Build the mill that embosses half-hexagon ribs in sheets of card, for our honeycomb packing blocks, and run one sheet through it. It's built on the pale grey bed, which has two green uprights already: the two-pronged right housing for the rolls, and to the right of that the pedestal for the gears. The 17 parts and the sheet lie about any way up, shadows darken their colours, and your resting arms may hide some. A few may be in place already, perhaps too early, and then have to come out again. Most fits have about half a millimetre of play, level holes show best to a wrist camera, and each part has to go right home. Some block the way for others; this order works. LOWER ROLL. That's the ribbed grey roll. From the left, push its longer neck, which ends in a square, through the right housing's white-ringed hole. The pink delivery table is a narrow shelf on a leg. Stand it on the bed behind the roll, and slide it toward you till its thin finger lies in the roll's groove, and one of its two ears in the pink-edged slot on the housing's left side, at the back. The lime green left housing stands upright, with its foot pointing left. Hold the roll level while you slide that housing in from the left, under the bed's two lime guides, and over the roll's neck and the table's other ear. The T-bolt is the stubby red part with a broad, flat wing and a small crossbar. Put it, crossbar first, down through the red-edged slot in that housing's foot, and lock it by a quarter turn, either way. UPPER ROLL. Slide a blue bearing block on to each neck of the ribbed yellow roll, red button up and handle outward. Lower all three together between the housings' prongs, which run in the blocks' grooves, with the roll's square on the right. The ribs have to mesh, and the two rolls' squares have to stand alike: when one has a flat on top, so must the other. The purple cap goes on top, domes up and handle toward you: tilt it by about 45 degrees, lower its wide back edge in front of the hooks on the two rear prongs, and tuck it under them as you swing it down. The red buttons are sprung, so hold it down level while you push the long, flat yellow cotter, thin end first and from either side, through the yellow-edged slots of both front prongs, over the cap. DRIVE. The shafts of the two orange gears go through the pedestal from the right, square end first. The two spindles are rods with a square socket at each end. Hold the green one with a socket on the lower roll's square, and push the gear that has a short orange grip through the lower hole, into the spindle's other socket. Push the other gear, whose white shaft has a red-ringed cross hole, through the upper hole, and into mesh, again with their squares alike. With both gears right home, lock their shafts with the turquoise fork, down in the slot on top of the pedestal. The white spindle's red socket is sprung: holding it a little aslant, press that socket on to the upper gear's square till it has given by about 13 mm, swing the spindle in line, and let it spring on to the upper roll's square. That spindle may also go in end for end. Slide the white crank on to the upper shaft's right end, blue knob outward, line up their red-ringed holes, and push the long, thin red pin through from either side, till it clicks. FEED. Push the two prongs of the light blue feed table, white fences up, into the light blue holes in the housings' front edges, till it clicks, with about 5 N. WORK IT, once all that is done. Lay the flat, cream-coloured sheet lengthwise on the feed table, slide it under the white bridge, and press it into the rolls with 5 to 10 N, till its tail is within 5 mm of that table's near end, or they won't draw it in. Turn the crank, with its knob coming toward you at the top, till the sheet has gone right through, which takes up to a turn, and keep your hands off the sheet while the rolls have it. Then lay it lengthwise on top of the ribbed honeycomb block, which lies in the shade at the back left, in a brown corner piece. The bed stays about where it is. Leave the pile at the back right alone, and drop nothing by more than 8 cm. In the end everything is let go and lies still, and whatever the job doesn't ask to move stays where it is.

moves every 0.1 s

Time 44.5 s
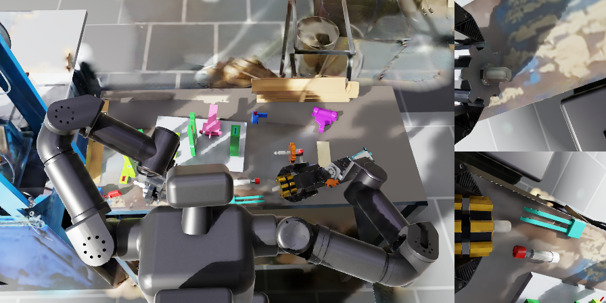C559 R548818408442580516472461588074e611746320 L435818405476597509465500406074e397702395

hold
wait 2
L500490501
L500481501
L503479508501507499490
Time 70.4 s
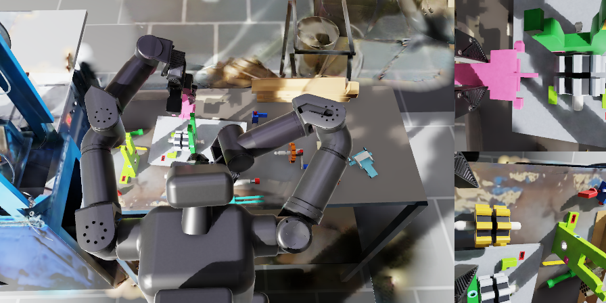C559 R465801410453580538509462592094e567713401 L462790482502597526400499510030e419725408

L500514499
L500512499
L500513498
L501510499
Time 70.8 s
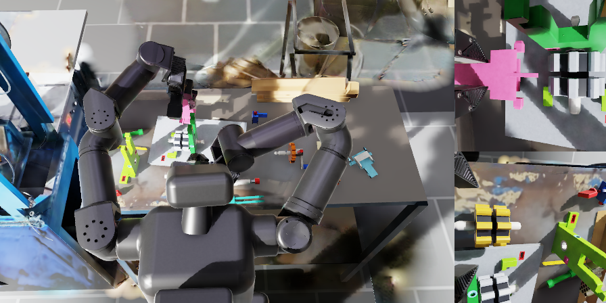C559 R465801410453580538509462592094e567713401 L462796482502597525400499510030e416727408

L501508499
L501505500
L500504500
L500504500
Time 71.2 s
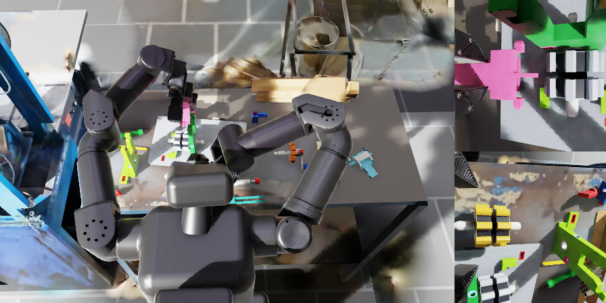C559 R465801410453580538509462592094e567713401 L462799481502597525400499510030e415729408

L500505499
L500504500
hold
hold
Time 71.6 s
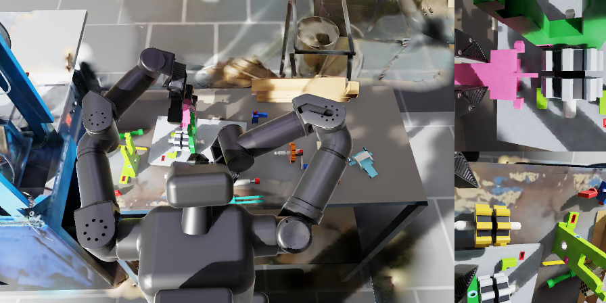C559 R465801410453580538509462592094e567713401 L462800480502597525401499510030e414730407

L501498501
L501498501
L500498501
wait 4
L500500499
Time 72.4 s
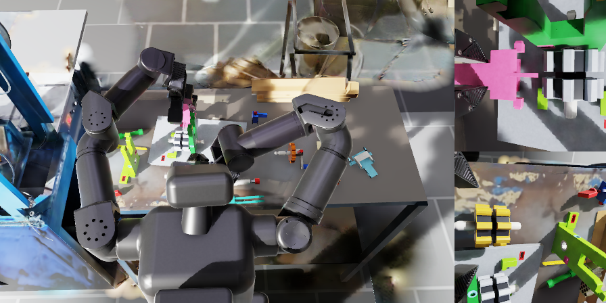C559 R465801410453580538509462592094e567713401 L462800481502597526400500510030e413730407

L500501498
L499501497
L499502496
L499503495
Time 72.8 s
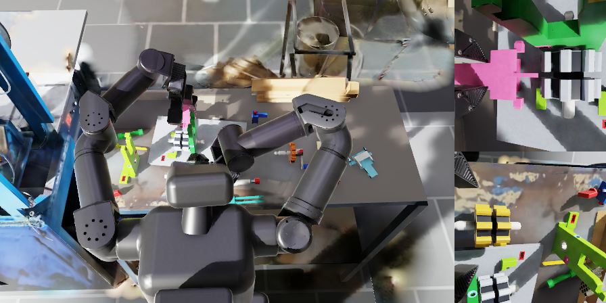C559 R465801410453580538509462592094e567713401 L462800480502597526400500510030e411730407

L499503494
L499502494
L499502493
L499502492
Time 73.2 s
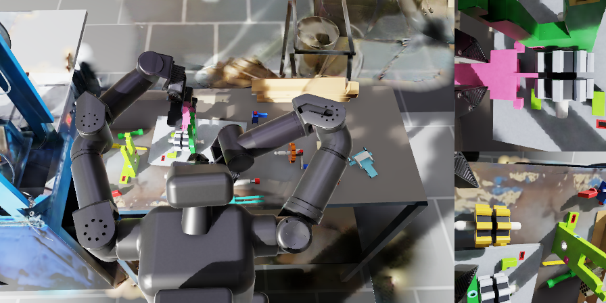C559 R465801410453580538509462592094e567713401 L462800478502597526400500510030e408730406

L498502492
L498502493
L499502493
L500502492
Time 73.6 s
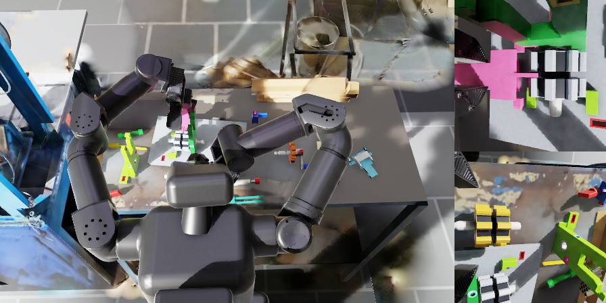C559 R465801410453580538509462592094e567713401 L461800476502596527400500509030e405731406

L501502491
L500500500500500500490
L500500500
hold
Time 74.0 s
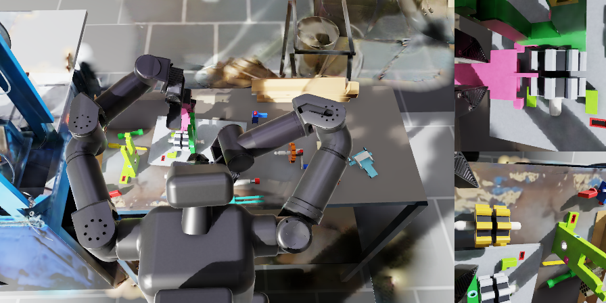C559 R465801410453580538509462592094e567713401 L461800476502596527400500508030e405731405

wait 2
L501502499
L502503500
L502504500499501500490
L502505501
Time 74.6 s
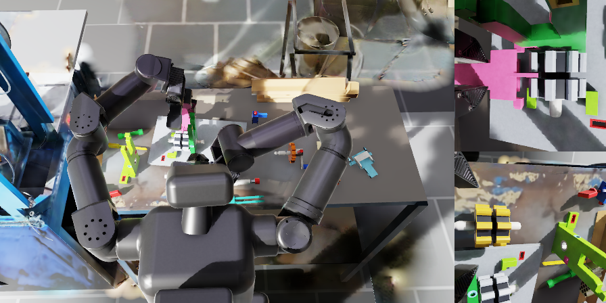C559 R465801410453580538509462592094e567713401 L461800476502596527400500509030e405731406

L500504499
L500502496
L498501497
L498502498
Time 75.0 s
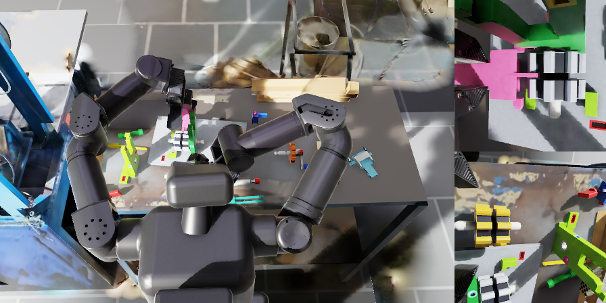C559 R465801410453580538509462592094e567713401 L461800476502596527400500509030e405731406

L498502498
L499503498
L500503498
L500503498
L501502499
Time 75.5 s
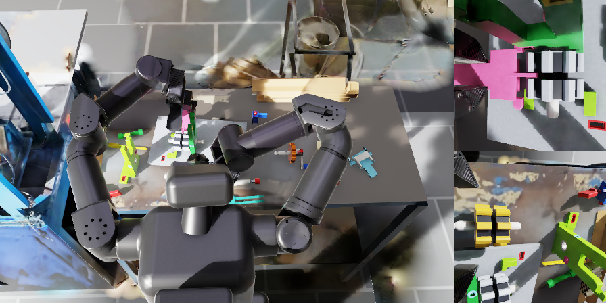C559 R465801410453580538509462592094e567713401 L461801475502596527400500509030e405731406

hold
L500500499
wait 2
L499501500
L499500498
L499500497
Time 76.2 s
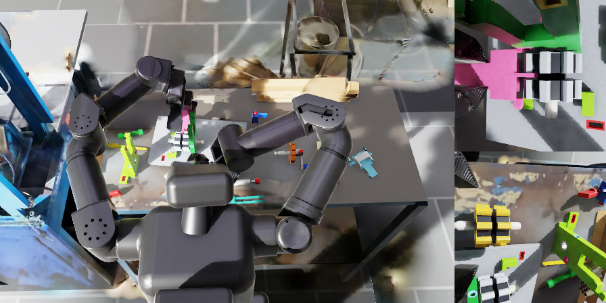C559 R465801410453580538509462592094e567713401 L461801474502596526400500509030e404731405

L499500496
L499501496
L500501495
L500501495
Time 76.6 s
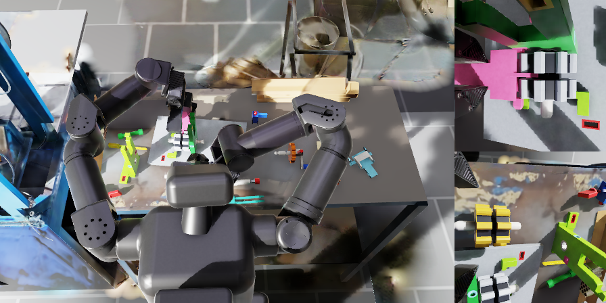C559 R465801410453580538509462592094e567713401 L461801473502596527400500509030e403731405

L500500496
L500500496
L500500497
L500501497
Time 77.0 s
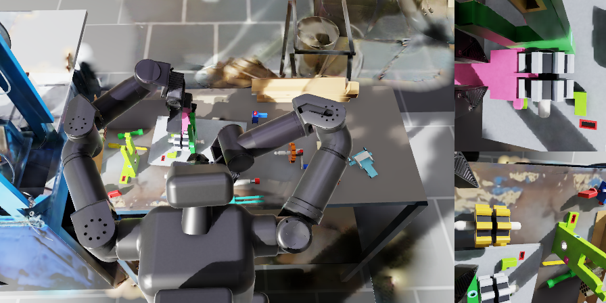C559 R465801410453580538509462592094e567713401 L461801472502596527400500508030e401731405

L500501497
L500501497
L501501498
L501501498
L501501497
L501501497
L501501498
L501501499500500500490
L501501499500500500520
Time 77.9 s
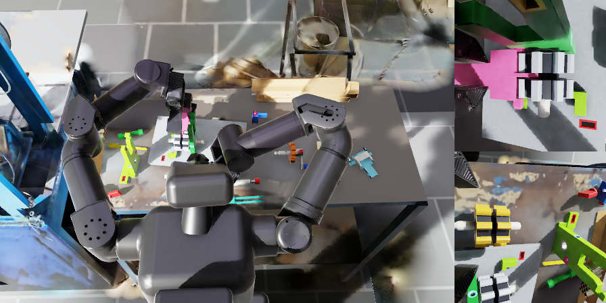C559 R465801410453580538509462592094e567713401 L461801472502596527400500508031e401732404

L501501499500500500520
L500501499500500500517
L500501499500500500507
hold
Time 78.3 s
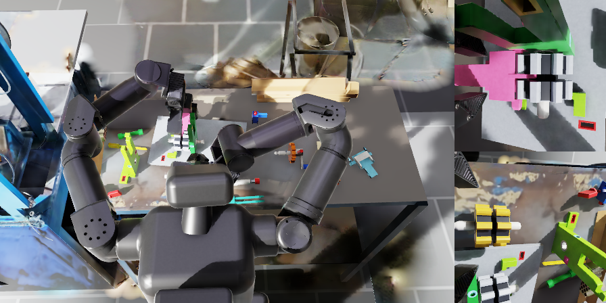C559 R465801410453580538509462592094e567713401 L461801472502596527400500508048e401731404

hold
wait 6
L500490501
L500481501
L498460499
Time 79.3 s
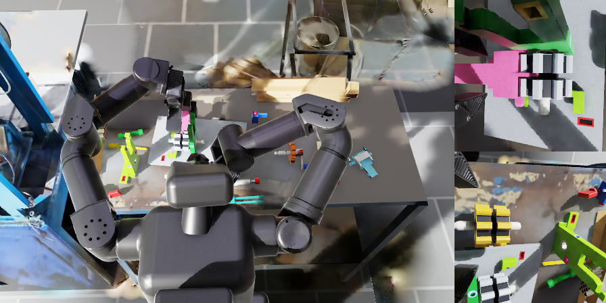C559 R465801410453580538509462592094e567713401 L461796471502597526400500508049e400729404

L496446497
L484443490
L474449482
L464458475500500500494
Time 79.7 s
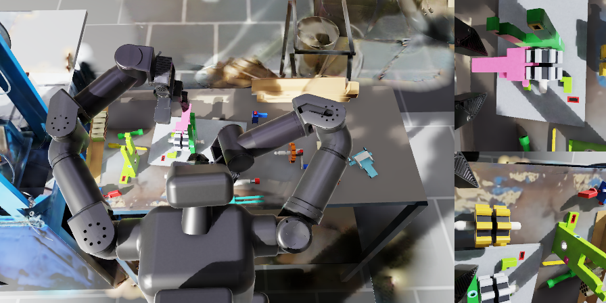C559 R465801410453580538509462592094e567713401 L454777465502597526400500509048e393722400

L461464472500500500494
L464474475501500500491
L469482478501500500493
L472486478
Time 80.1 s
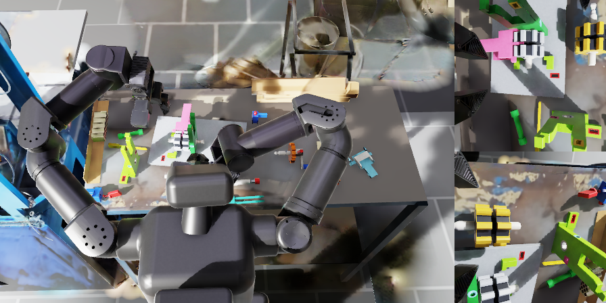C559 R465801410453580538509462592094e567713401 L440768454502597525400500509040e380718391

L481490485
L480495485e482489480
L476498480e478490476
L469495477
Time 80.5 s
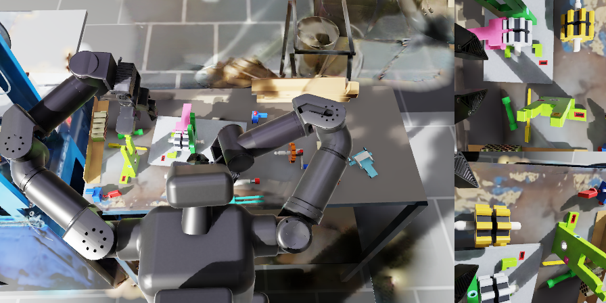C559 R465801410453580538509462592094e567713401 L431766447502597525400499509039e372716383

L480496484
L480502485
L477508480
L471510477
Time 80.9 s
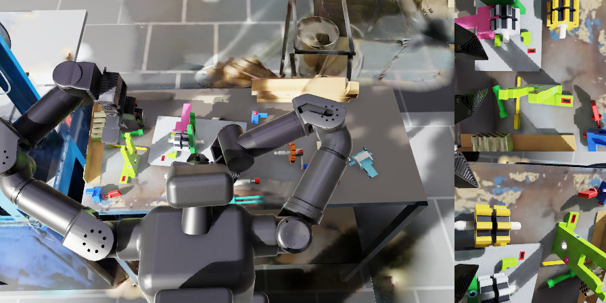C559 R465801410453580538509462592094e567713401 L423768440502597526400499509039e365718375

L481506484e486501480
L486515489e490503485
L488524491
L488529489
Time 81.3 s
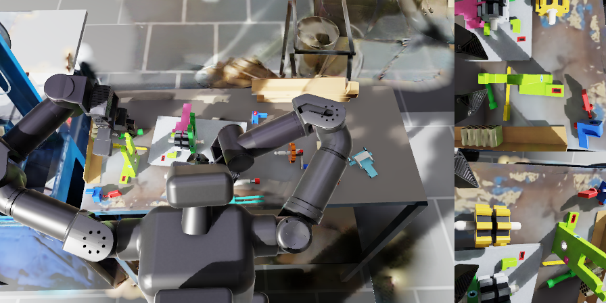C559 R465801410453580538509462592094e567713401 L416775435501596527400499508039e360721368

L493520491
L498517496
L501518500
L501518500
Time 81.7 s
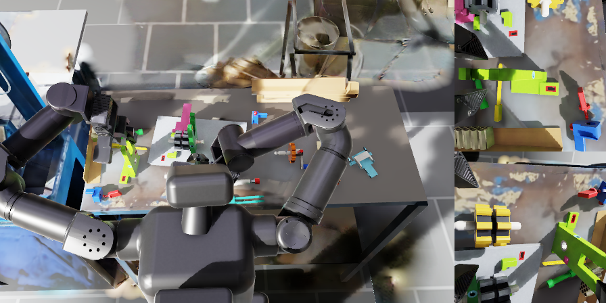C559 R465801410453580538509462592094e567713401 L415782434501596527400499509039e358724366

L501515500
L501512500
L501510499
L501508500
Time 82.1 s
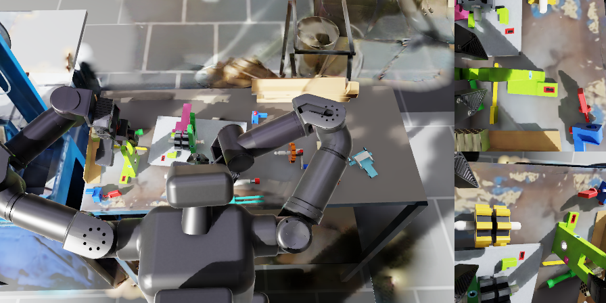C559 R465801410453580538509462592094e567713401 L415786435501596526400499509039e358725366

L501508501
L501508501
L501508501
L501505501
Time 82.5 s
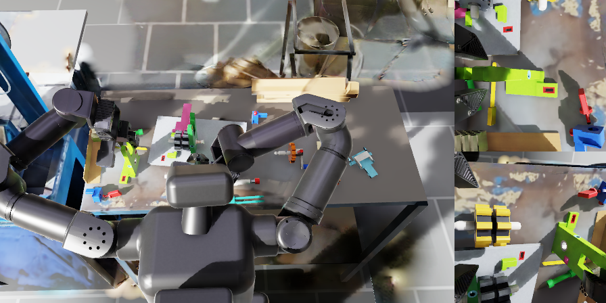C559 R465801410453580538509462592094e567713401 L415789435501596526400499508039e358726367

L501503500
hold
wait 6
L501503501
L501507502
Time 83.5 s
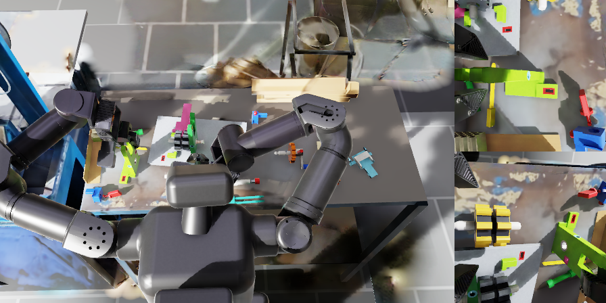C559 R465801410453580538509462592094e567713401 L415790436502596526400499509039e358726367

L501512502
L500514502
L500510501
L500508501
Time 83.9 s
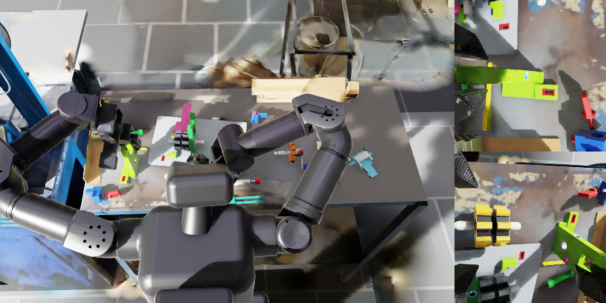C559 R465801410453580538509462592094e567713401 L416795436502597526400499509039e359727368

L501508502
L501508502
L500507501
L500507501
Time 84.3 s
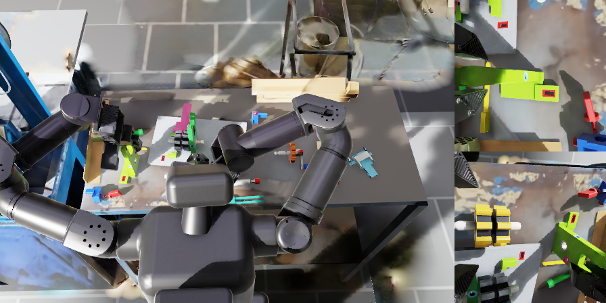C559 R465801410453580538509462592094e567713401 L416798437502597526400499509039e359728368

L500508502
L500506501
L500503500499500500467
L500501500499500500467
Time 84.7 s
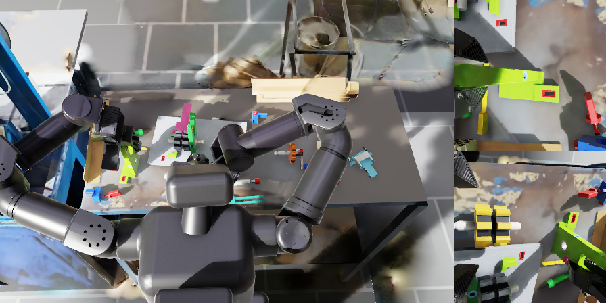C559 R465801410453580538509462592094e567713401 L416799438502597526400499508023e359728369

L500500500500500500476
L500500499500500500490
L501500499500500500490
L500500499500500500490
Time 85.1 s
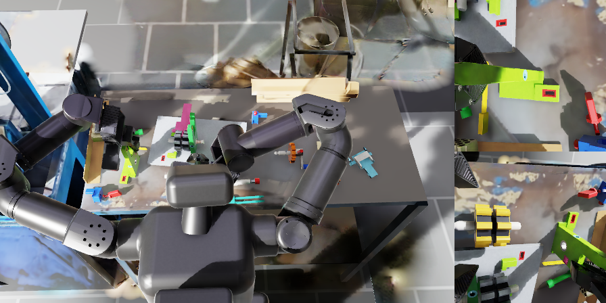C559 R465801410453580538509462592094e567712401 L416800438502597526400499509016e359728369

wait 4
R504499509502498497500 L500492500
R508498518504496494500 L500484501
R511496529507495491460 L509479513
R512496533508493489460 L519479524
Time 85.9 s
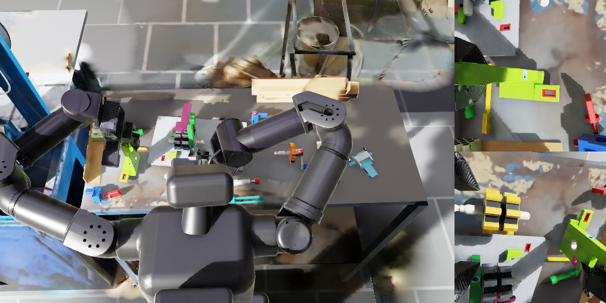C559 R468801418458582540498456590080e566709400 L418795439502597524400500508016e361727371

R510496528507495491462 L520483522
R510496527507496491460 L521488523
R512497529507494489460 L524491527
R511496529507494490460 L525493526
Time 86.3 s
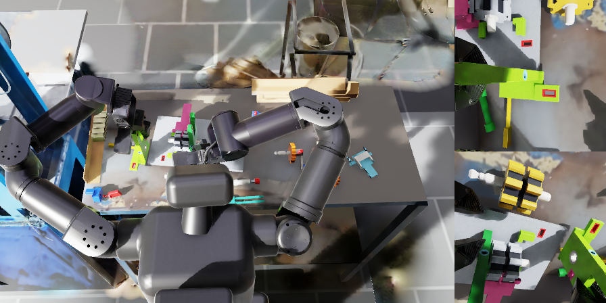C559 R473799430466583545484448584026e563704400 L426791448501597525400499508016e368724381

R511496530507494490467 L525496524
R512498530507494490480 L526498523500501500490
R511498528506495491494 L524498520e522503522
R509502522504497493500 L520500513e516505515
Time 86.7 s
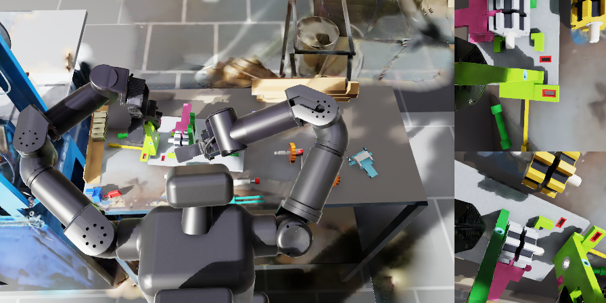C559 R477798441473583549471444578000e561700399 L435791456501597525400499509016e376723389

R505503518503498496500 L516504508
R503504514502499497500 L512504506
R503503511502499497500 L510502505
R502503509501499498500 L508501505
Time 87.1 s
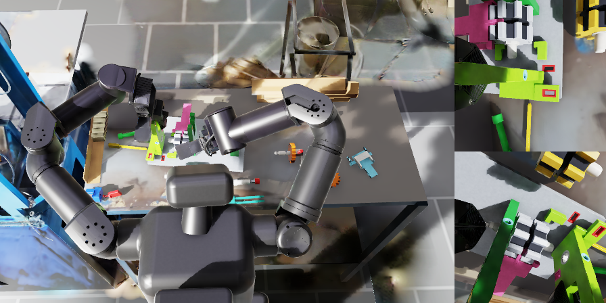C559 R478800446476582552467443575000e559700399 L439793458501597525400499509016e379724392

R501502507501499499500 L506500504
R500503505 L505501503
R498506503 L506502502
R498507504 L506503501
